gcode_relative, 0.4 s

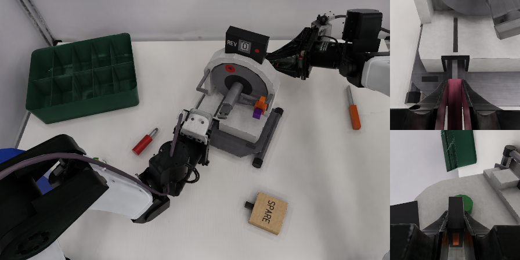R 490 -123 180, 40 88 -26, -10 -24 -97, 16. L 351 27 80, 90 -39 -18, -40 -92 -1, 16. Camera -3 6 703, 50 7 -86, 4 -100 -5

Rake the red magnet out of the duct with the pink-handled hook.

T1 G91 G1 X0.0 Y0.0 Z0.0 A0.0 B0.0 C0.0 S3.8
T2 G91 G1 X0.4 Y0.6 Z-2.8 A1.0 B2.3 C0.0 S0.0
